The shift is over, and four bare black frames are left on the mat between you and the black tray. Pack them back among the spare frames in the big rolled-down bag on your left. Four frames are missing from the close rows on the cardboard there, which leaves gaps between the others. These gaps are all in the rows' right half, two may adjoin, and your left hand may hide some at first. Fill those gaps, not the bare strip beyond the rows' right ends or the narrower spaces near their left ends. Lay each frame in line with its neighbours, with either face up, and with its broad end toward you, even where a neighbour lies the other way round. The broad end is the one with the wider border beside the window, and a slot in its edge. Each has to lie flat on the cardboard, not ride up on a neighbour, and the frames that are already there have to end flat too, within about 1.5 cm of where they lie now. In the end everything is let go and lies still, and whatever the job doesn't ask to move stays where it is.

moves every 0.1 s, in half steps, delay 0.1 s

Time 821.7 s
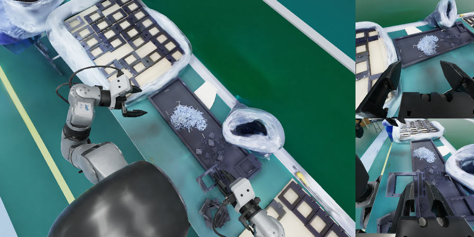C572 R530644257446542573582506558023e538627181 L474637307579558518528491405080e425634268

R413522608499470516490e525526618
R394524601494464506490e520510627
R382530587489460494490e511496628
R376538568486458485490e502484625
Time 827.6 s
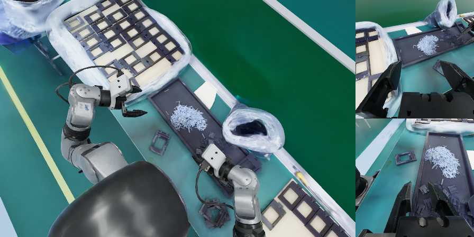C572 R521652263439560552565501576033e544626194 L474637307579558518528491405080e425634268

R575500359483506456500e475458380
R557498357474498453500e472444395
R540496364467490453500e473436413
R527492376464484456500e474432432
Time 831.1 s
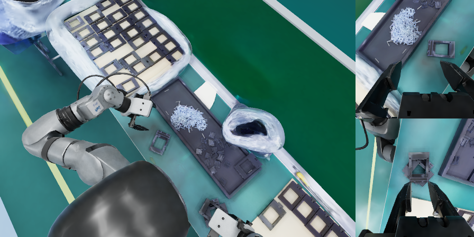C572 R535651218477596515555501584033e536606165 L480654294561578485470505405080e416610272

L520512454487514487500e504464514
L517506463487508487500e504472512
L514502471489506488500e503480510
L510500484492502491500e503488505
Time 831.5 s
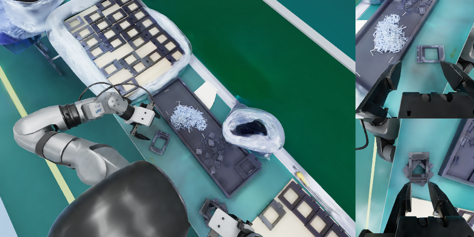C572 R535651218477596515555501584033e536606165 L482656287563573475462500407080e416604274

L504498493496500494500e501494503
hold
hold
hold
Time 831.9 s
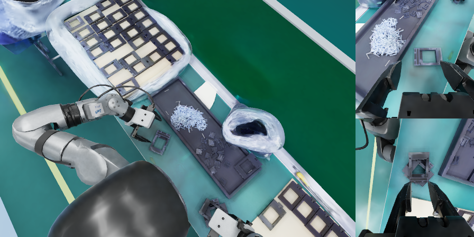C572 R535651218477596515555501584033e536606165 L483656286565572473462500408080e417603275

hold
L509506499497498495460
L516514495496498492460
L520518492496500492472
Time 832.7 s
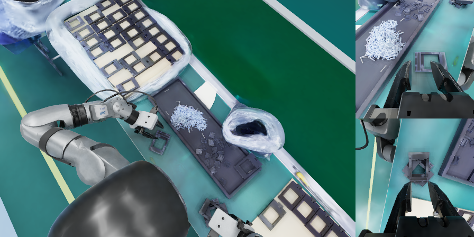C572 R535651218477596515555501584033e536606165 L487662285570565471463499407039e419607278

L506528494
L502526494
L499518497
L499510497
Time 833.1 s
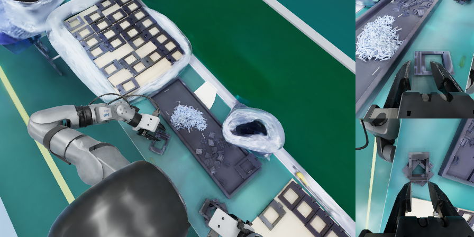C572 R535651218477596515555501584033e536606165 L488665284570565471463498407039e420609279

L503504499501502498473
L503502499501502498473
L502502501500500500484
L500502500500500500488
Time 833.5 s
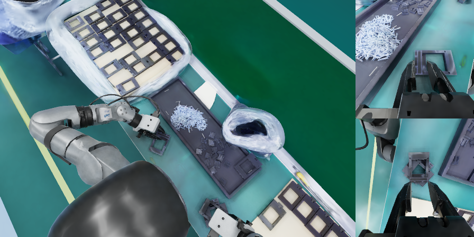C572 R535651218477596515555501584033e536606165 L488666284570564470462499407024e420610279

L500502500502500501488
L500502500502500501488
L500490500
L500476500
L502464501
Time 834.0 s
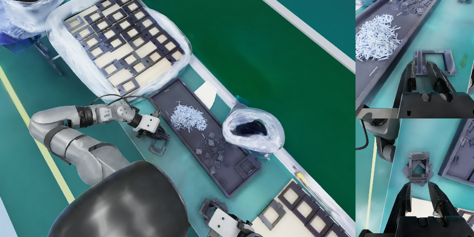C572 R535651218477596515555501584033e536606165 L487665284570566472463499407024e419609279

L508458501
L508458501
L506458500
L504458499
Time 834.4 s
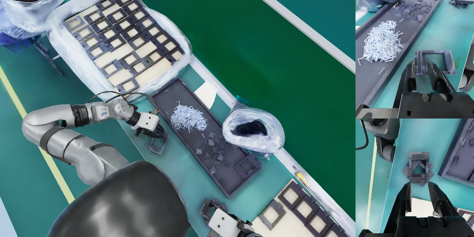C572 R535651218477596515555501584033e536606165 L488659284570566472463499407024e418606277

L504458499
L506458500
L506458502
L504470501
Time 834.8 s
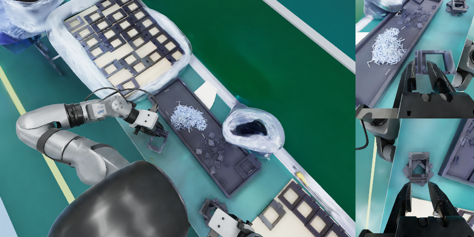C572 R535651218477596515555501584033e536606165 L488653284570565472463500407024e417604276

L502484501
L503492499
L501496498
L501496498
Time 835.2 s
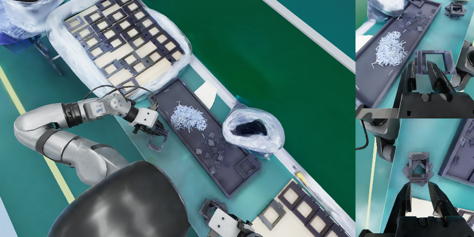C572 R535651218477596515555501584033e536606165 L488651285570565472463500407024e417603275

L501496498
L503496499
hold
hold
hold
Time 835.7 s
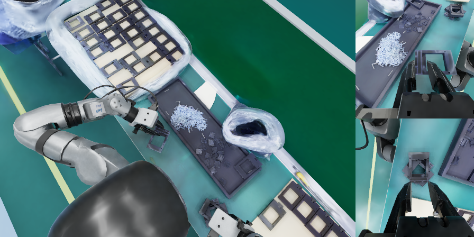C572 R535651218477596515555501584033e536606165 L488651284571565472463500407024e417603275

hold
L503500505e501502503
L506498521503492497490e501506503
L512498544505482491490e501512503
L519494570510468484490e501520503
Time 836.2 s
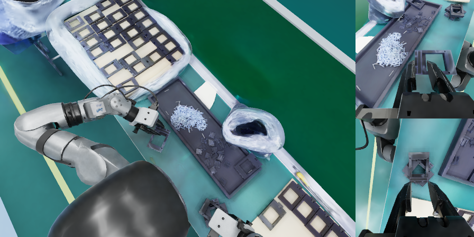C572 R535651218477596515555501584033e536606165 L489650287573564475466502406024e417604276

L523490594513458479490e503526505
L521486613515450475490e506532506
L516482634515442474490e509538510
L509478649514434471490e513542513
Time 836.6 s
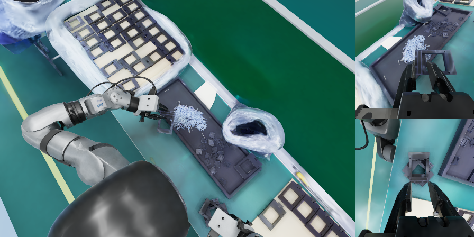C572 R535651218477596515555501584033e536606165 L494647306585553503494514401024e418609277

L496476661515428469490e518544515
L481478667513422468490e521546518
L464480669511418468490e527546520
L452482667507416467490e534546524
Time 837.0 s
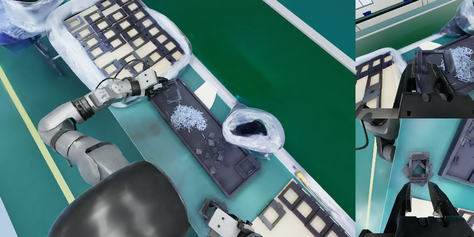C572 R535651218477596515555501584033e536606165 L492642335582533546542519411024e422618280

L439488661505414468490e539544528
L428498649500412468490e547540531
L421510632495412471490e550536532
L421520615491414476490e556530534
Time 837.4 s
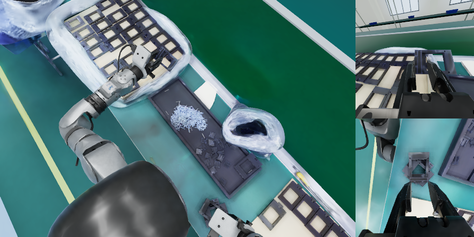C572 R535651218477596515555501584033e536606165 L482641362552519583584506446024e430625285

L424528594488418479490e560524535
L428532575485420482490e562516536
L436536557482424483490e564510535
L447534539479428487490e565502533
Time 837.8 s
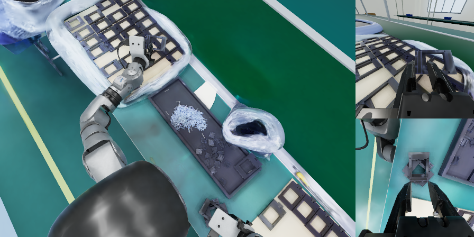C572 R535651218477596515555501584033e536606165 L469647377504525597599489499024e443629291

L454532523478434490490e563496532
L463526509479438495490e562490529
L471520499480444497490e559486526
L477510492481450500490e556480523
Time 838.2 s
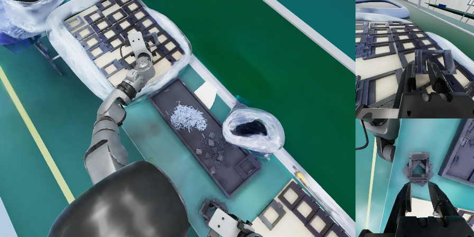C572 R535651218477596515555501584033e536606165 L463653378474538589593485534024e452629296

L484502486483456501490e550478521
L489496483485462501490e545478517
L495492484487468502490e540478514
L498488487490474503490e532480511
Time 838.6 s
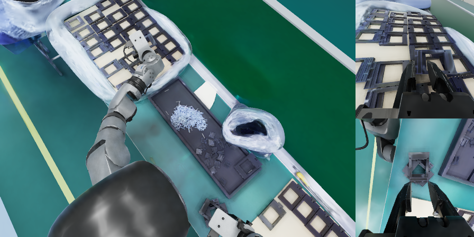C572 R535651218477596515555501584033e536606165 L460655375454548575581489557024e460626299

L499486489492480504490e525482508
L499482496499488504490e513488506
L502482501e505492504
L504482506
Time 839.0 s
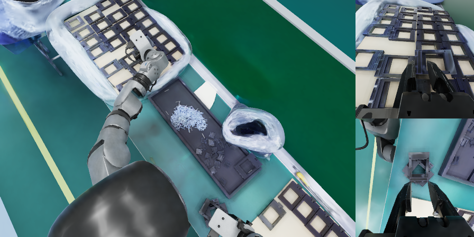C572 R535651218477596515555501584033e536606165 L459655373447552567575493565024e463624300

L506480508506502502490
L506478508505502504490
L506478508505502504490
L504482506
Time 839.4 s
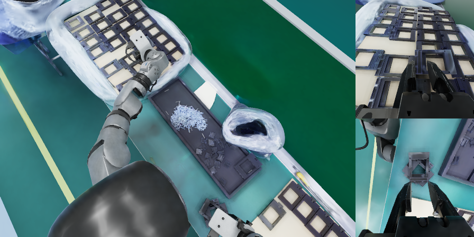C572 R535651218477596515555501584033e536606165 L460654373447551568576492565024e464624300

L501488504
L501492503
L501496503
hold
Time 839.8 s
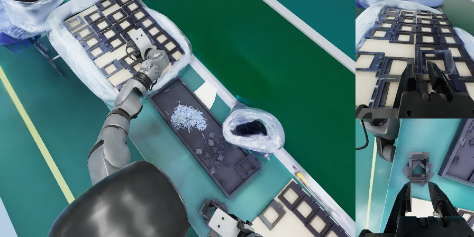C572 R535651218477596515555501584033e536606165 L460653373446550568576493565024e464624300

hold
hold
hold
L504506499501500498490
L508510501
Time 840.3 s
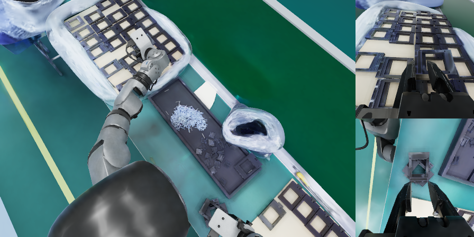C572 R535651218477596515555501584033e536606165 L460653373446550568576493565024e464624300

L513512500501500496490
L513512500
L508512501
L504512501
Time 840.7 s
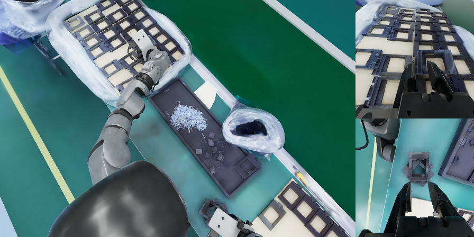C572 R535651218477596515555501584033e536606165 L462655374447550568576492565024e466624300

L502514501
L502510501
L502506501
L503504499
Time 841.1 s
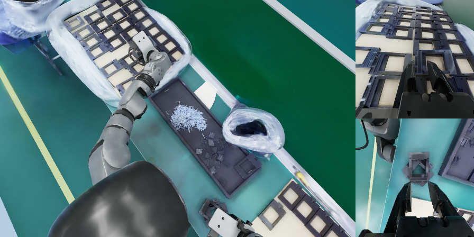C572 R535651218477596515555501584033e536606165 L461656374447550568575492565024e467624300

L505504497
L507502498
L508504494
L509504492
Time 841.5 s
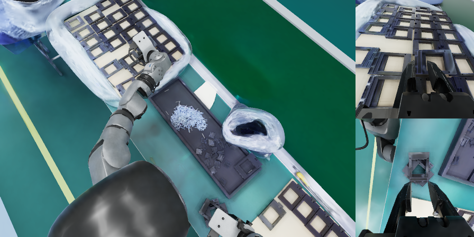C572 R535651218477596515555501584033e536606165 L462656374447550568576491565024e467624300

L511504493
L508504494
L504506495492502491490
L501508496483502482490
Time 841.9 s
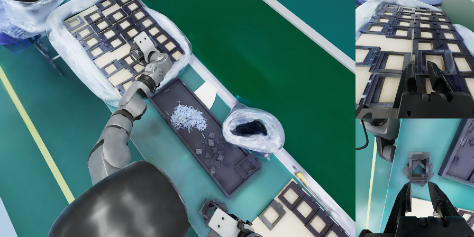C572 R535651218477596515555501584033e536606165 L463656373447550569576491565024e466624300

L500508494484502484490
L498508493491502490490
L500504494
L499504496
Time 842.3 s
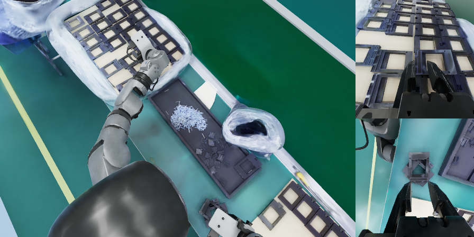C572 R535651218477596515555501584033e536606165 L462657372451557566576491564024e464624300

L501504498496500499490
L500504500494498504490
L500504500490498509490
L498506499489500513490
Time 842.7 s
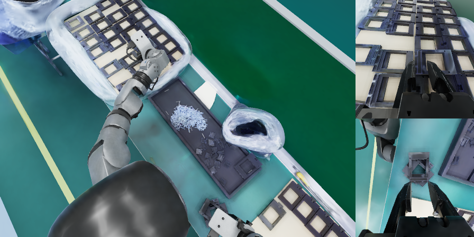C572 R535651218477596515555501584033e536606165 L462656372449558564575494566024e465623300

L499508497490502509490
L497508497494502506490
L503506499
L504504499
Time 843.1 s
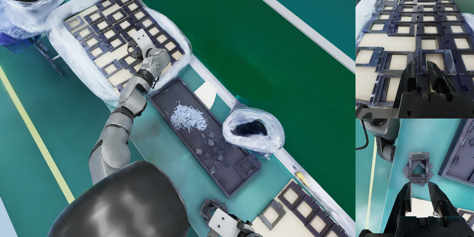C572 R535651218477596515555501584033e536606165 L461657372447558561576500565024e467621301

L504502499
L504502499
L504502499
hold
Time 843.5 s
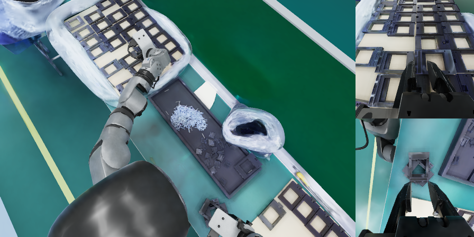C572 R535651218477596515555501584033e536606165 L462657372447558562576500565024e468621301

hold
hold
hold
L500502500500500500514
L500500500500500500507
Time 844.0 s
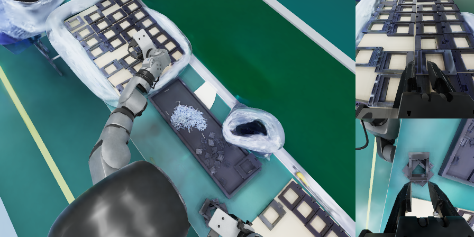C572 R535651218477596515555501584033e536606165 L462657372447558562576500565026e468621301

hold
hold
hold
hold
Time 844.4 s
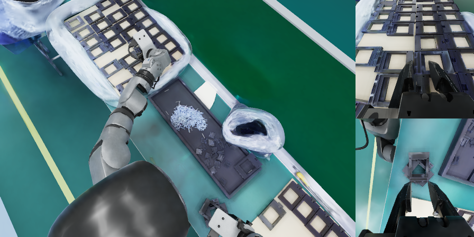C572 R535651218477596515555501584033e536606165 L462657372447558562576500565031e467621301

hold
L500488500
L500476500
L502472501
L506472496499500497504
L508472490
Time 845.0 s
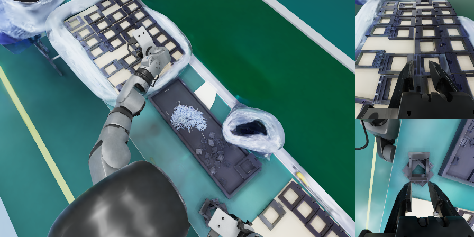C572 R535651218477596515555501584033e536606165 L462653372447558562576501565032e466621301

L511470487
L513468487
L514466490
L512468489
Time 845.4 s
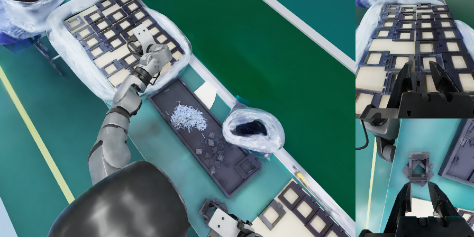C572 R535651218477596515555501584033e536606165 L464647370447558562576501565034e463620301

L510468489
L508476490
L502486494
L499494497
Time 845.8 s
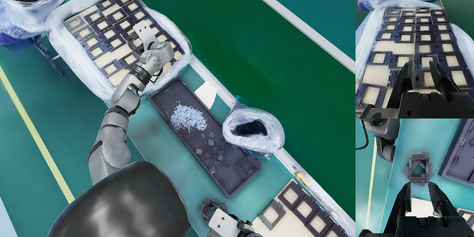C572 R535651218477596515555501584033e536606165 L465644368447558562577501564034e462620301

L498496499
hold
hold
hold
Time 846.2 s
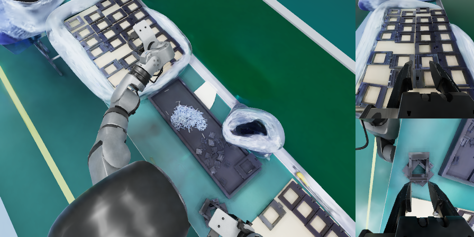C572 R535651218477596515555501584033e536606165 L465644368447558562576500565034e462620301

hold
hold
hold
hold
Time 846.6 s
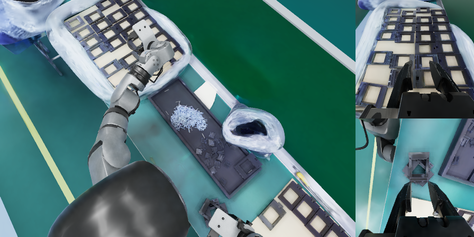C572 R535651218477596515555501584033e536606165 L465644368448559562576500565034e462620301

R487510508507500511533
R475520519516500522533
R464536524519500530520
R464546524519500530500e491526497
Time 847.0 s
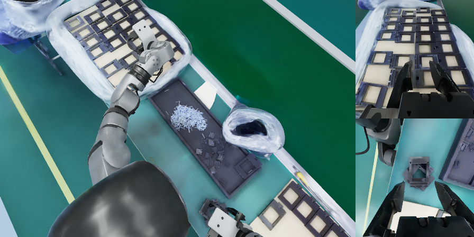C572 R532654220467592521555501583064e535609165 L465644368448559562576500565034e462620301

R476542515513500519500e496510499
R486534504505500510500
R491518501
R496508501
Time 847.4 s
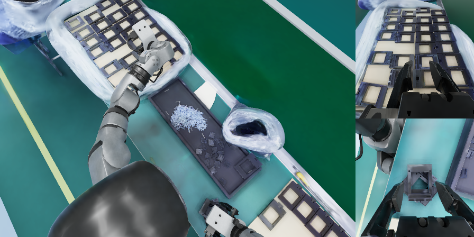C572 R529660221459588526556501583065e534612165 L465644368448559562576500565034e462620301

R497504501502498501475
R499502504503498499475
R499500502502498501485
R497500501500500500489
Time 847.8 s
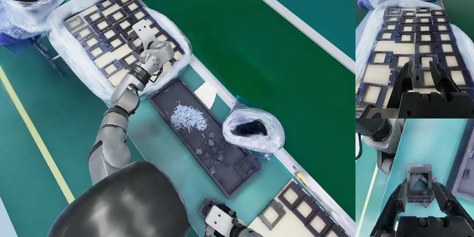C572 R529661221459588526555501584051e534612165 L465644368448559562576500565034e462620301

R497500501500500500489
R497500501500500500489
R497484501
R500468500
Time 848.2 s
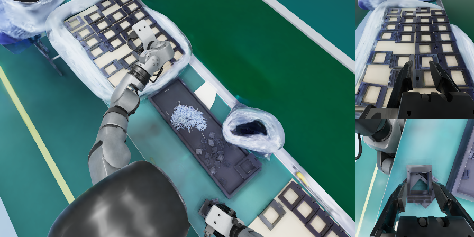C572 R529660222460588526555500584051e535611166 L465644368448559562576500565034e462620301

R508450513
R514440526e529468520
R520436534e537468529
R518440529496502505490
